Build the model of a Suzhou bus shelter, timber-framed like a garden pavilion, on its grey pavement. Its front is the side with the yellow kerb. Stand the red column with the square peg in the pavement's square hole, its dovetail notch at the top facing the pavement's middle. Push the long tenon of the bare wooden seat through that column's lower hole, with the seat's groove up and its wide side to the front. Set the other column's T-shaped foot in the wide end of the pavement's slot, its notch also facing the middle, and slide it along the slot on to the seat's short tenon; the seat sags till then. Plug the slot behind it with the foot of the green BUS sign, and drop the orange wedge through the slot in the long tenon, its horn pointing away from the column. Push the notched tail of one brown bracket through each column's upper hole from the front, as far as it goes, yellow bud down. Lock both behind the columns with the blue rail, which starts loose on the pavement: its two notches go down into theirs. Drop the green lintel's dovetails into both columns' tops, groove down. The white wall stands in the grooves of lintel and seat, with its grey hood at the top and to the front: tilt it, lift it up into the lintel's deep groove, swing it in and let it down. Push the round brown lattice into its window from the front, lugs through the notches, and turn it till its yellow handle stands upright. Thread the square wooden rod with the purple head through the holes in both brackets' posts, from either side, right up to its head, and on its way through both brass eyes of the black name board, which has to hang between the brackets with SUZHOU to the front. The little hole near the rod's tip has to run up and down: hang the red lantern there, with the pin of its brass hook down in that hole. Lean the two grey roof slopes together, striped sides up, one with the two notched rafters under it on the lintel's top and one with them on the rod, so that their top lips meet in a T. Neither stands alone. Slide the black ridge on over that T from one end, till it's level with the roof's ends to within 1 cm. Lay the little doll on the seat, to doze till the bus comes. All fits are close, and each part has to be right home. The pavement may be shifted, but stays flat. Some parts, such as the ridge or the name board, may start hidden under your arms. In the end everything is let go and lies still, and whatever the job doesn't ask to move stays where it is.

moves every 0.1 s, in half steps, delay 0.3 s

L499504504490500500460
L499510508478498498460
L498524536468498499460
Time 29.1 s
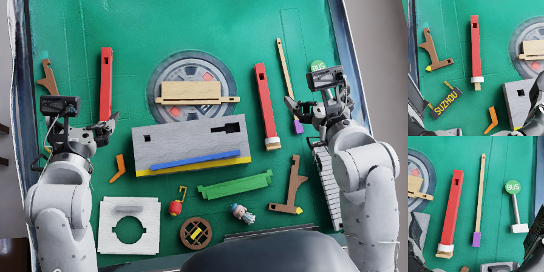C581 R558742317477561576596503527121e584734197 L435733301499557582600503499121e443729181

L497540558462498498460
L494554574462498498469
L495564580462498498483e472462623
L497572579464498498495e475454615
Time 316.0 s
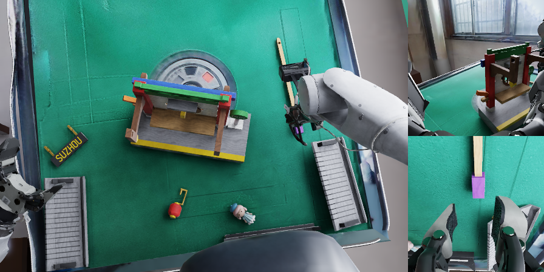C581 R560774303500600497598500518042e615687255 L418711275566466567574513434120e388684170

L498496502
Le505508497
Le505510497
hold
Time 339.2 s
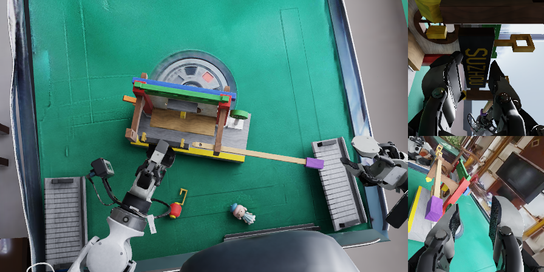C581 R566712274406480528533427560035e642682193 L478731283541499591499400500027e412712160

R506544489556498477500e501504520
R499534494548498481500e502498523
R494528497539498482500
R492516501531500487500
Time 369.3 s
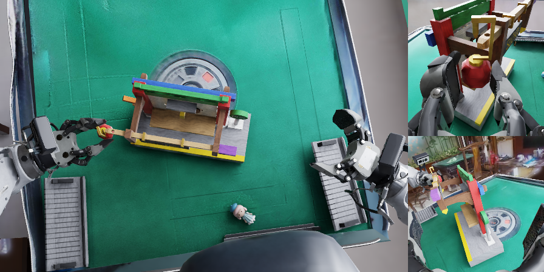C581 R553713287416484551548520585120e641685193 L449729289593494537538501407031e388679208

L502502498499500504490
L504504499499502506490
L511500498
L516496499
L518496499
L514496498
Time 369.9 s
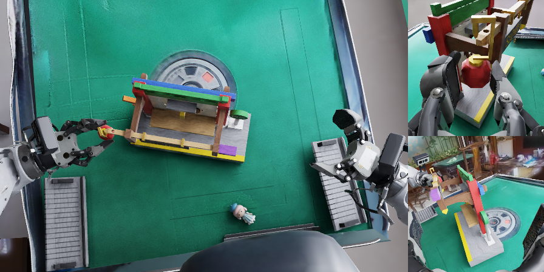C581 R553713287416484551548520585120e641685193 L450731289593497537537502407031e388679208

L510498500
L511498498
L514498498
L512498498
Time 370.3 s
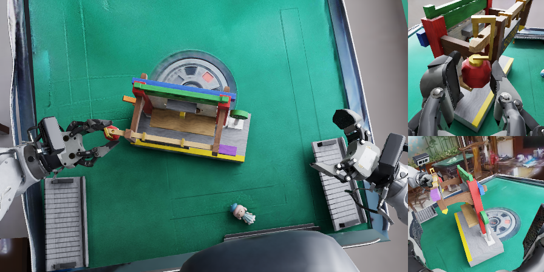C581 R553713287416484551548520585120e641685193 L453731288593497537537502407031e388679208

L504498499
hold
hold
hold
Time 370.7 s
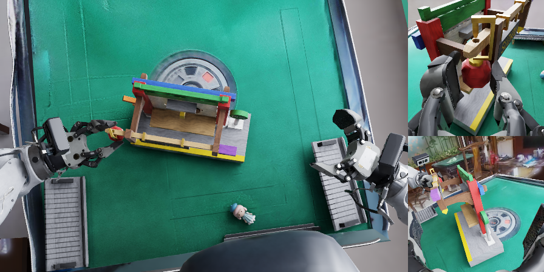C581 R553713287416484551548520585120e641685193 L454731288593497537537502407031e388679208

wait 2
L500502500
L500506500
L500510500
L502510500
L502510500
L500512500
L500508500
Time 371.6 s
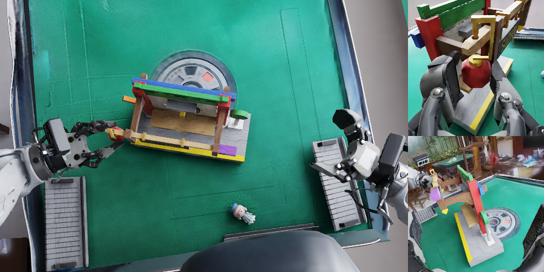C581 R553713287416484551548520585120e641685193 L455732288593497537537502407031e388679208

L500504500
hold
hold
L500506500498502502490
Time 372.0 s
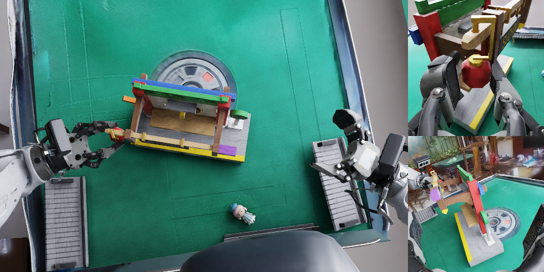C581 R553713287416484551548520585120e641685193 L455733288593497537537502407031e389680208

L500508500
L500508502
L500508502
L500506500
hold
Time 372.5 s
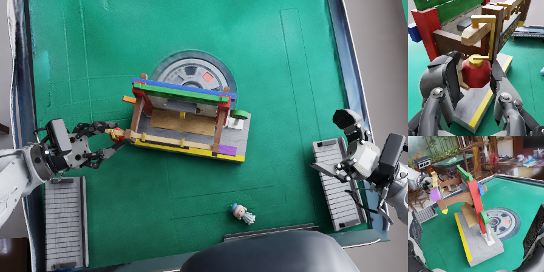C581 R553713287416484551548520585120e641685193 L454734288593498536536501407031e389680209

hold
hold
L500500500502500500518
L500500500502500500518
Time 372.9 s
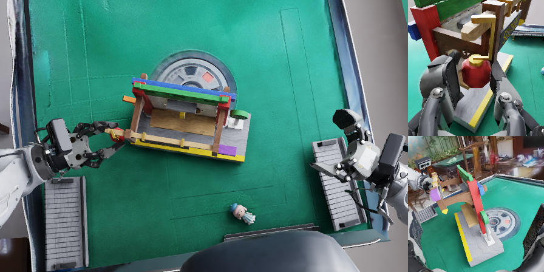C581 R553713287416484551548520585120e641685193 L454735288593498536536502407032e389681209

L500500500500500500515
hold
hold
hold
hold
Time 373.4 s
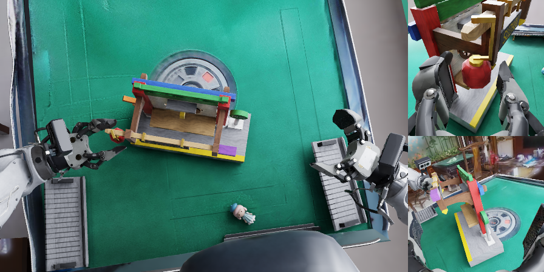C581 R553713287416484551548520585120e641685193 L454735288593498536536502407047e389681209

L485500493
L471500489
L465502488
L471502491
L477502492
L481502493
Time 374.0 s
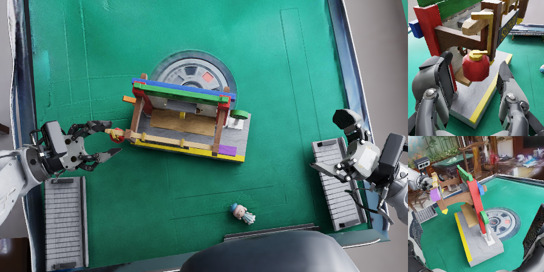C581 R553713287416484551548520585120e641685193 L450735286593498536536502407047e389680208

L483502493
L483502493
L483502495
L485502495
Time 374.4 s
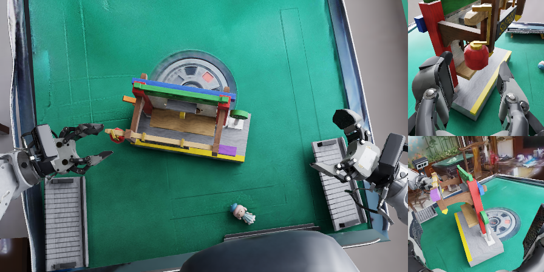C581 R553713287416484551548520585120e641685193 L447735285593498536536502407047e388680207

L490500496
L494500497
hold
hold
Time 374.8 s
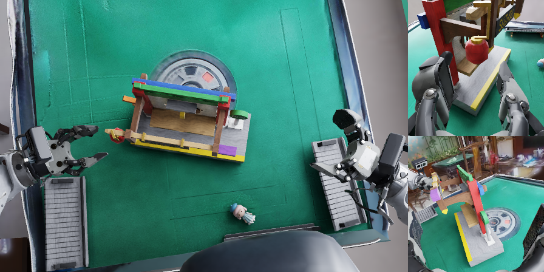C581 R553713287416484551548520585120e641685193 L444735284593498536536502407047e388680207

hold
L493504481497502508485
L488508464495504515485
L492514452493506533490
L500518447489508545500
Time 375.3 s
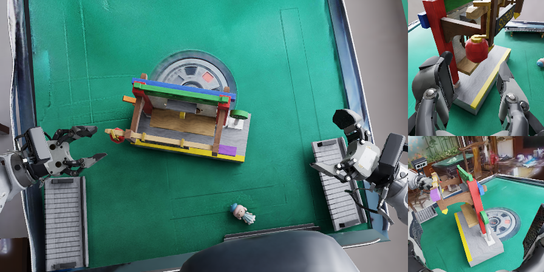C581 R553713287416484551548520585120e641685193 L444736283593500535535502407043e387677205

L501514454488510551500
L504516462487510555500
L504510476491508553500
L503508482492508549500
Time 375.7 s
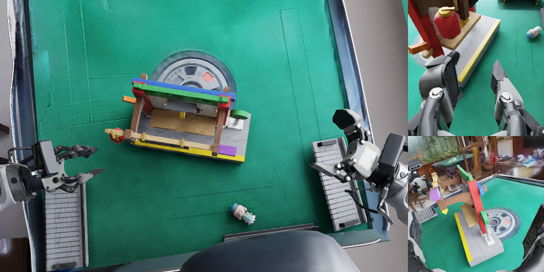C581 R553713287416484551548520585120e641685193 L442742272590532529529503404033e383669196

L500510486492508547500
L500512490493508545500
L499512494493506545500
L497514495492506547500
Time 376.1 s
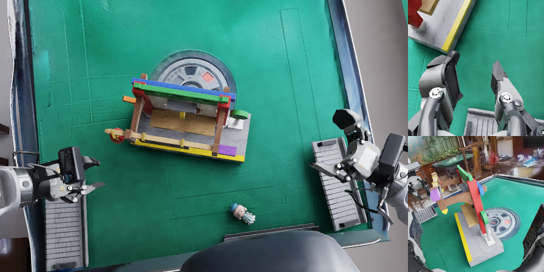C581 R553713287416484551548520585120e641685193 L441747267572567520523504403033e382663190

L494514497492508549500
L492516499492508549500
L488518502494508552500
L482522499491508555500
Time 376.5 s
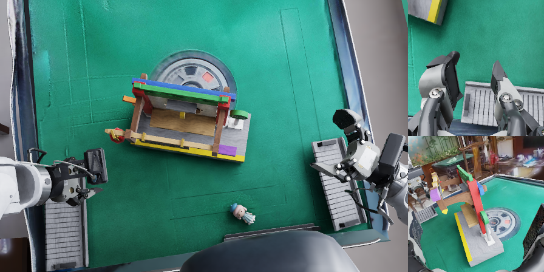C581 R553713287416484551548520585120e641685193 L438752264543589511518504402033e382662193

L478524500491506555500
L475526504491506553500
L466530507492506551500
L454532509492506551500e535528573
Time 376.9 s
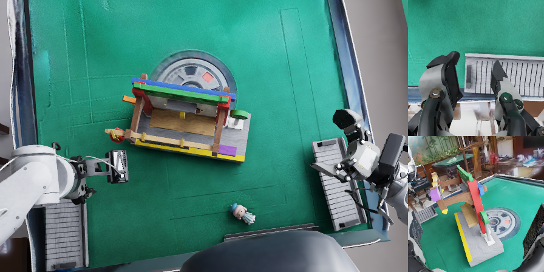C581 R553713287416484551548520585120e641685193 L432757264504600504513503401033e385665205

L448534510493504543500e531522558
L446540507494502536500
L450534506496502524500
L463530504496502513500
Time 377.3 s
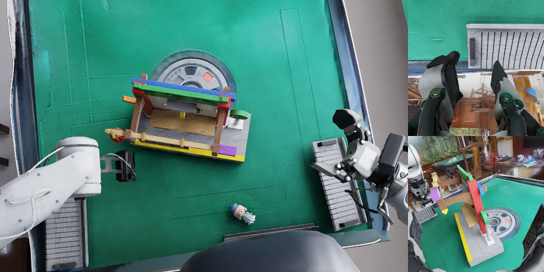C581 R553713287416484551548520585120e641685193 L423763266469595499509502400033e390669218

L481518503e508492515
L496506501e506488513
L499496506
L499496504
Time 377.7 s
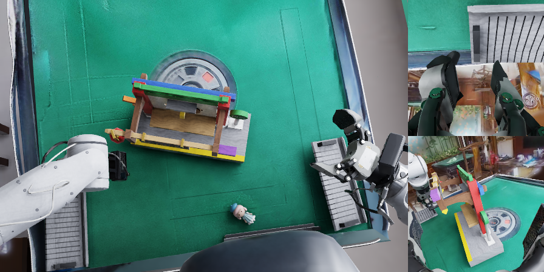C581 R553713287416484551548520585120e641685193 L415769266458591496508500400033e393671223

hold
L502498502
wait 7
L494520501
L486536500500498498500
L483534495
L485528495
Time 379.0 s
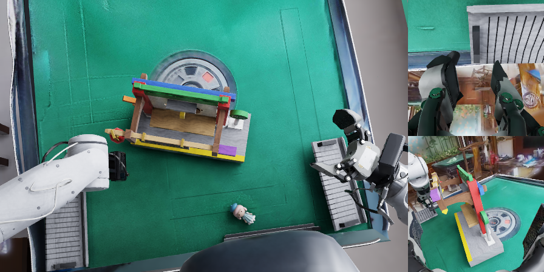C581 R553713287416484551548520585120e641685193 L415771267458591498508501400033e394671224

L488526498e506496511
L489524494e506494511
L488512500
L489510502
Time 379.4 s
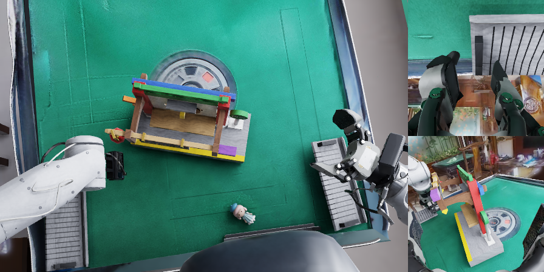C581 R553713287416484551548520585120e641685193 L413776266459591497509500400033e395672225

L492512501
L492516497
L492518497
L492516497
